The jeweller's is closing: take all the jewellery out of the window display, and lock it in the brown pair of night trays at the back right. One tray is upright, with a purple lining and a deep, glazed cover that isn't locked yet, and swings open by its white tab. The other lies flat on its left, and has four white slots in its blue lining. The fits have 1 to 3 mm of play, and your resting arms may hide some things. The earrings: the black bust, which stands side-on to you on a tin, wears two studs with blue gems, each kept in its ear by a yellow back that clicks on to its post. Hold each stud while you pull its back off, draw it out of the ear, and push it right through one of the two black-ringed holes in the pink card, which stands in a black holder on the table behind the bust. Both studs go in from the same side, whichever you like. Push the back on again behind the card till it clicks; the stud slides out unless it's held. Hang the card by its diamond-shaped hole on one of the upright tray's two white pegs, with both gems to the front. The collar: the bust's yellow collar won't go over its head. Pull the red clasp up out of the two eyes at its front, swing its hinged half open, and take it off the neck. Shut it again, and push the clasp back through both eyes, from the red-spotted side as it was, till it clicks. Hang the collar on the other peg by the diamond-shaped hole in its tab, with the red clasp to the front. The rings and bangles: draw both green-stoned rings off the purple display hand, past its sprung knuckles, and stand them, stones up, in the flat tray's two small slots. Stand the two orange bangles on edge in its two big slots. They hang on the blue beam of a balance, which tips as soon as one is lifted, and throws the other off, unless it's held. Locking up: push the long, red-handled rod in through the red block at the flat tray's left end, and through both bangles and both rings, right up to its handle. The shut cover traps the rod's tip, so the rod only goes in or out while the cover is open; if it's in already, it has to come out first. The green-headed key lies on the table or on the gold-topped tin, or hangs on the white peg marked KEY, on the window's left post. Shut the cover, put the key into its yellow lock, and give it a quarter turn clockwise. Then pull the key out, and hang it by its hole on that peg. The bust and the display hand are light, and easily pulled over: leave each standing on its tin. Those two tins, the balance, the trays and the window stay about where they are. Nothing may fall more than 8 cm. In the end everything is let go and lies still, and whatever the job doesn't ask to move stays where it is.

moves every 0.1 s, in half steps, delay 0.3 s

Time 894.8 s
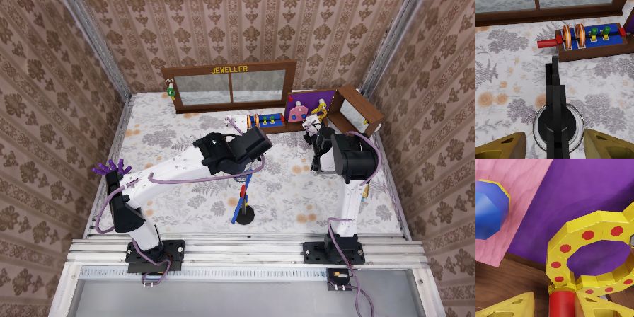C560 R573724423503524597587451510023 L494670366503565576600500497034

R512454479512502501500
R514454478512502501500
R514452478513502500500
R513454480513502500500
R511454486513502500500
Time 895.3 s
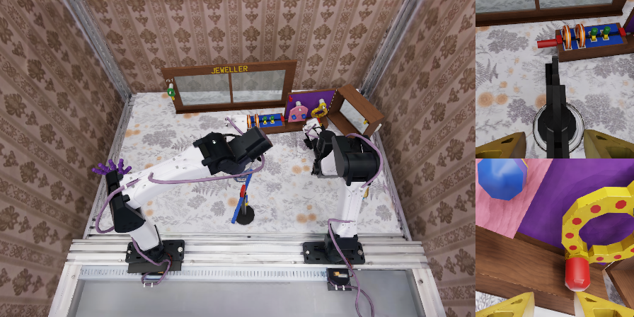C560 R573724420503526597587451511023 L494670366503565576600500497034

R511454490513502500500
R509454491513502500500
R509454491513502500500
R511456490513502500500
R511456490513502500500
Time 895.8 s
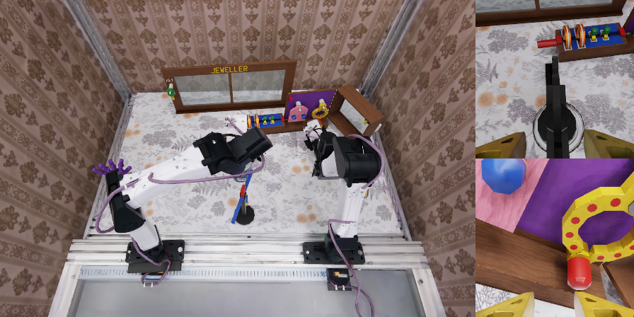C560 R573724418503526597587451510023 L494670366503565576600500497034

R509456491513502500500
R509456491512502501500
R512456492512502501500
R509456491512502501500
R509458491512502501500
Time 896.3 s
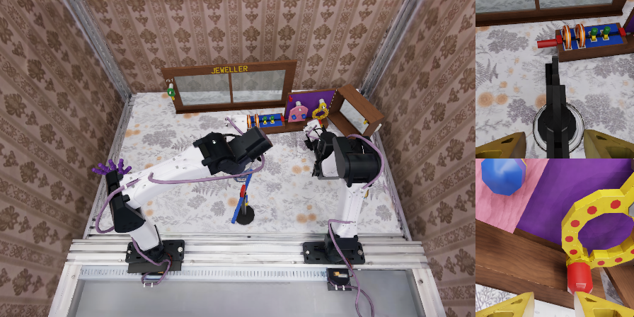C560 R573724418503526597587451510023 L494670366503565576600500497034

R511460490512502501500
R511460490512502501500
R511460490512502501500
R511460490512502501500
R511460490512502501500
R508464494512502501500
R504474498509500500500
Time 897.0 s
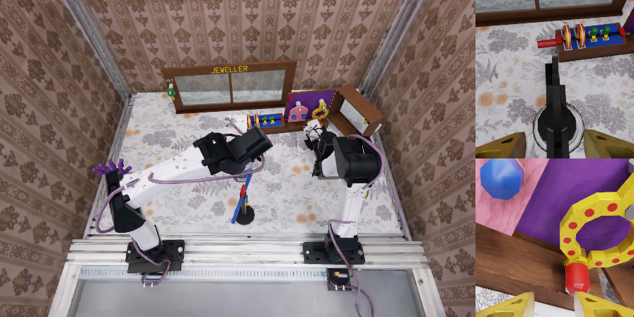C560 R573723418503525597587451510023 L494670366503565576600500497034

R500490500
hold
hold
hold
hold
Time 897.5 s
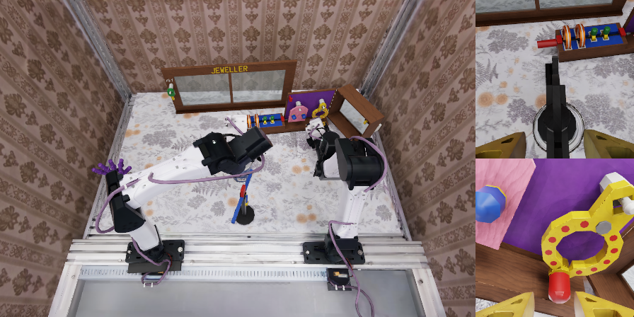C560 R574718417504520598587451507023 L494670366503565576600500497034

R493494490496494502510
R483486484495488503510
R457462468487472504506
R435452454476460505500
R426458445470454506500
R425478443464452504500
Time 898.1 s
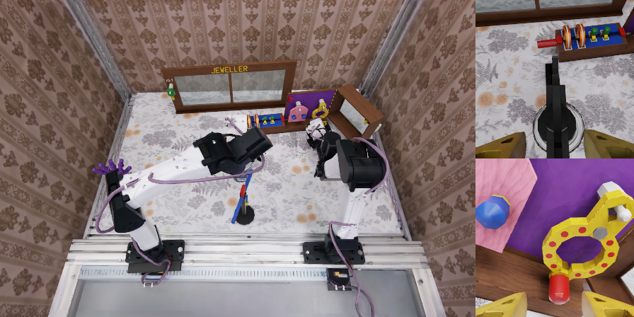C560 R573715416500519598587451509033 L494670366503565576600500497034

R423508440455450504500
R421516439451448504500
R418498438453448505500
R416474439459446507500
R415468435461446506500
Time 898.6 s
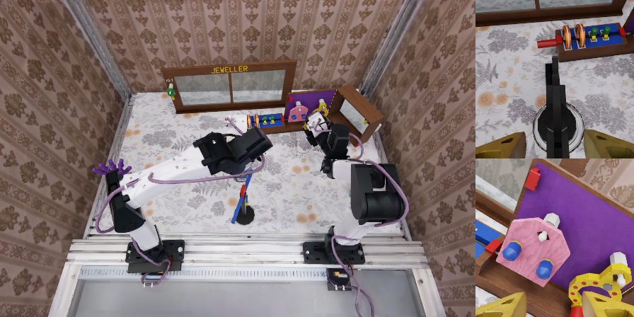C560 R561699407474526593582455535033 L494670366503565576600500497034

R415470431458444505500
R411474423456444506500
R408472418456442506500
R411472414458444505500
R417468412459444507500
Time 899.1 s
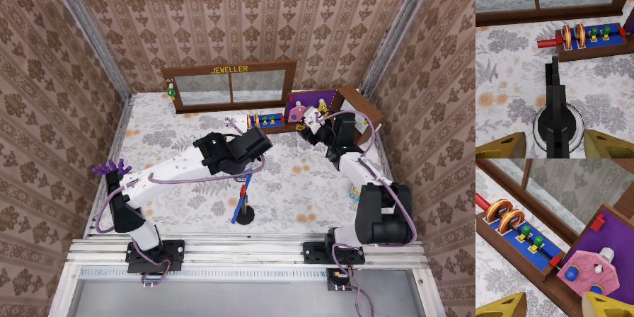C560 R549688399448538576568465564033 L494670366503565576600500497034

R422468414459446507500
R425470415459448507500
R418470411454444507500
R414472406450440507500
R429482415453448505500
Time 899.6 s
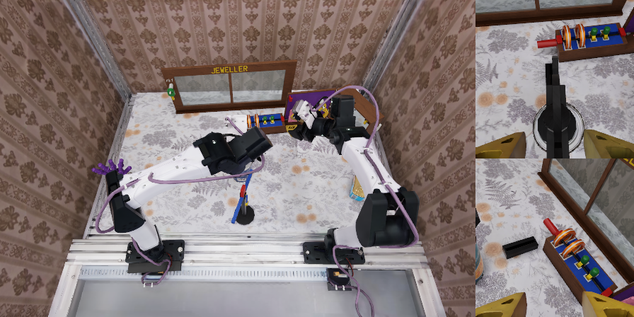C560 R535676388427545551545476586033 L494670366503565576600500497034

R447492424458460505500
R469510437463474502500
R480518454468484502500
R486518467474488502500
R489516477477490503500
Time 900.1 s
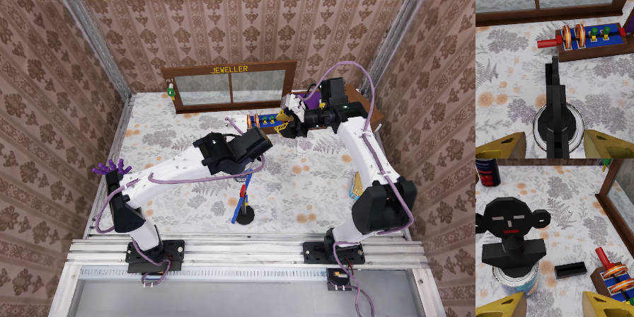C560 R523666378415549522519489598033 L494670366503565576600500497034

R488514479479492503500
R487510482481492503500
R488510484481494503500
R488510484481494503500
R488508484483494502500
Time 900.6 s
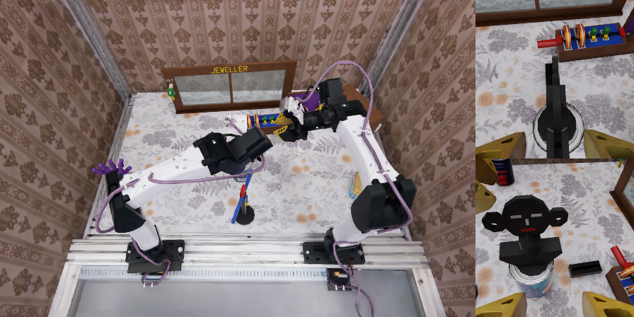C560 R523667376415549518517493598033 L494670366503565576600500497034

R488510484483494502500
R488510484481494503500
R488510484481494503500
R488510484481494503500
R488510484481494503500
R488510484481494503500
R490508485483494502500
R493506486487496502500
R497502488492498502500
R497502490
R498502492
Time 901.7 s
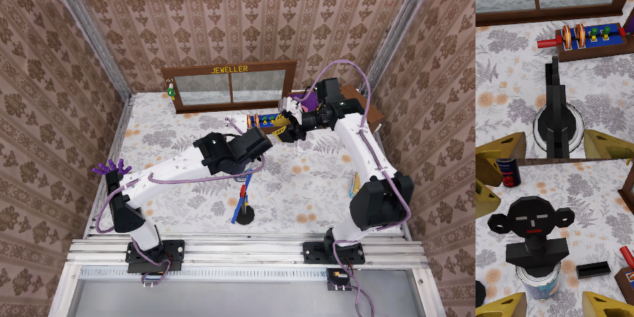C560 R521668375414550514515498599033 L494670366503565576600500497034

R500502491
R500502491
R500502491
R500504491
R501502493
R499502494
R499502494
R500502496 L501504506
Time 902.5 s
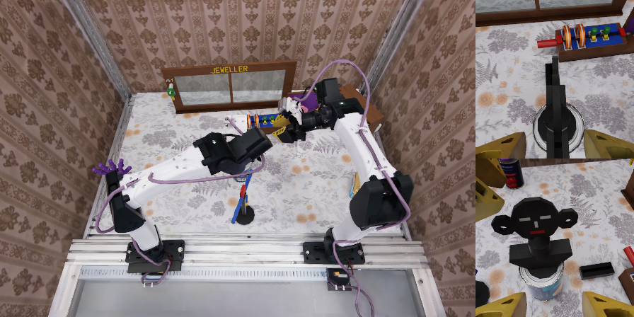C560 R521668375414549513515499599033 L494670366503565576600500497034

R500502496 L499506512
R500502496 L501510515
R500502496 L503510514500500500500
R500502496 L503510516
R500502496 L508512516
R500502496 L508516521500500500500
R500502496 L508514516
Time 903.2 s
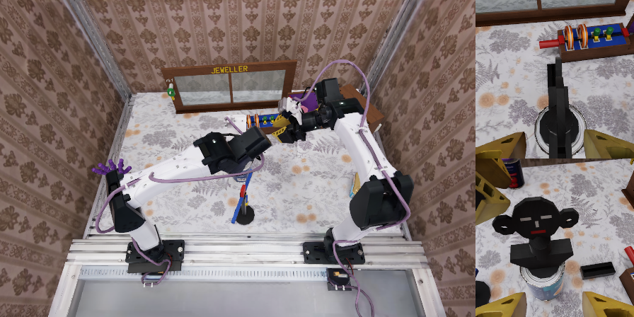C560 R521668374414549513515499599033 L493670367502564576600500498034

L510512511
L511514508
L511514508
L510514506
L510514506
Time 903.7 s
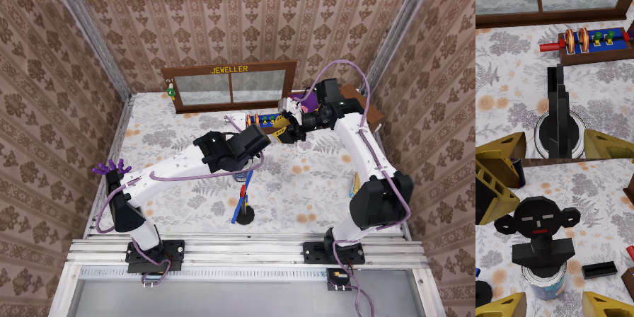C560 R521668374414549512514500599033 L493671368502564577600499498034

L510514506
L510514506
L510514506
L508514507
L507514505
L506514504
L507516501
L505516502
L505516502
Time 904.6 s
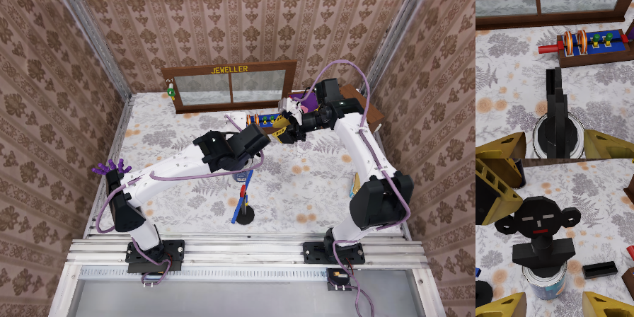C560 R521668374414549512514500599033 L493670369502563577600499498034

L505514502
L505512502
L505512502
L505512502
L505512502
L505512502
L505510502
L503506501
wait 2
